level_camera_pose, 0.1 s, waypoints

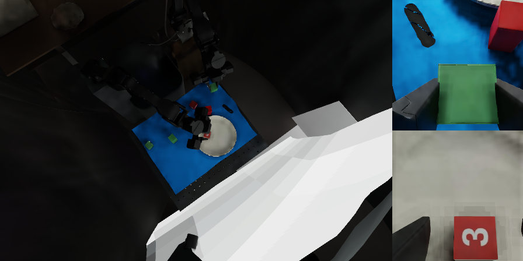R 51 984 170, 64 76 -15, -22 0 -97, 54. L 81 938 375, 20 82 -54, -94 0 -35, 26. Camera 1046, 0 98 18, 100 0 0
R513746292564576485478500403054 L520735344520582446406500465026

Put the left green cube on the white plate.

R513745293564576485478499402054 L520732344519582446406499467019
